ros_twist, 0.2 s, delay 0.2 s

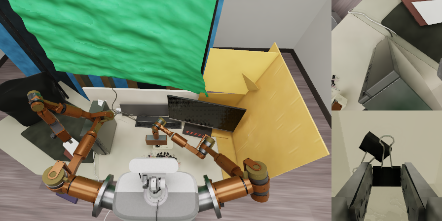R 390 40 27, 0 -1 -100, -1 -100 1, 18. L 282 534 429, -3 3 -100, 70 71 0, 84. Camera -144 -50 1318, 56 2 -83, 0 -100 -2

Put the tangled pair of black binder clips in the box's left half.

right_twist: {linear: {x: 0.001, y: 0.006, z: 0.001}, angular: {x: -0.01, y: -0.01, z: 0.00}}
right_gripper: {position: 0.033}
left_twist: {linear: {x: 0.000, y: 0.000, z: 0.000}, angular: {x: 0.00, y: 0.00, z: 0.00}}
left_gripper: {position: 0.083}
